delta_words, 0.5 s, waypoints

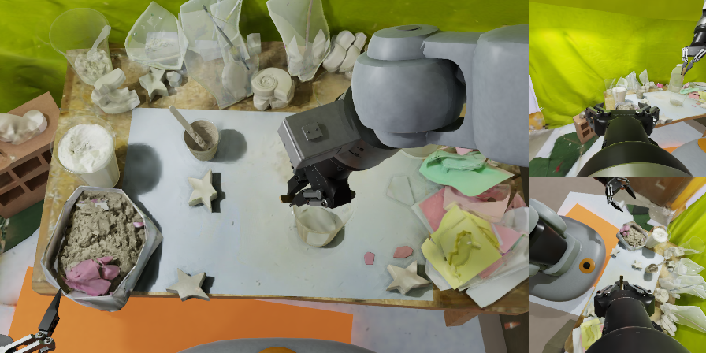R 36 766 283, -29 96 0, -40 -11 91, 8. L -308 826 197, 25 25 94, 97 0 -26, 102. Camera 961, 0 93 38, 100 0 0

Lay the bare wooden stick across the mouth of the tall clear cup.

R right 20 down 10 near 2 tipaway 11 ccw 16 tipright 9 close 8
